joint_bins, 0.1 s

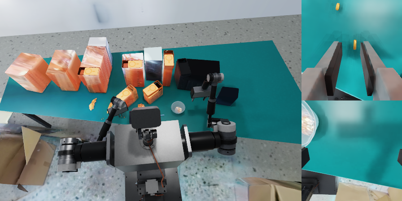R joints 128 -74 -83 -107 17 146 -2, 391 -411 206, -1 1 -100, 1 -100 -1, 82. L joints -94 -99 127 -108 6 117 -55, 394 220 26, 0 1 -100, 35 -94 -1, 16. Camera -191 -9 1401, 46 -3 -89, -9 -100 -2

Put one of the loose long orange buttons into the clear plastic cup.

128 128 128 128 128 128 128 254 127 128 129 129 128 128 129 45
